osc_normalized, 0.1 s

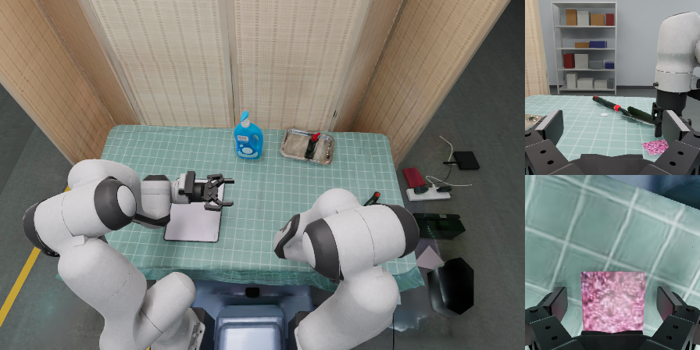R 305 -212 13, 1 0 -100, -34 94 0, 78. L 440 87 214, 5 -100 1, -100 -5 0, 85. Camera -86 -21 1189, 53 0 -85, 3 -100 2

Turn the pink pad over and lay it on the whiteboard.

[0.002, 0.002, -0.001, 0.000, 0.000, 0.000, -0.84, 0.000, 0.000, 0.000, 0.000, 0.000, 0.000, -1.00]
